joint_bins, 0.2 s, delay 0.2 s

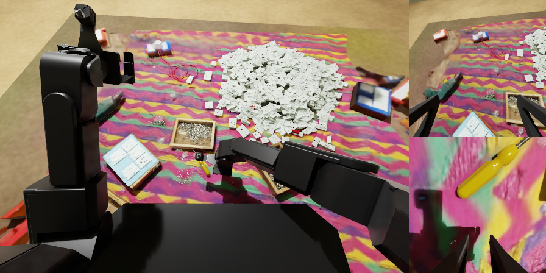R joints -34 9 76 -50 -23 27 53, 468 -40 41, 1 2 -100, 99 -17 1, 26. L joints 17 -11 1 112 4 -1 -73, 604 266 446, 83 9 -55, 1 -99 -15, 99. Torso joints 329. Base. Camera 219 24 751, 49 1 -87, 0 -100 -1

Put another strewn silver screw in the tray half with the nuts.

128 126 128 134 129 126 124 66 128 128 128 128 128 128 128 253 128 128 128 128
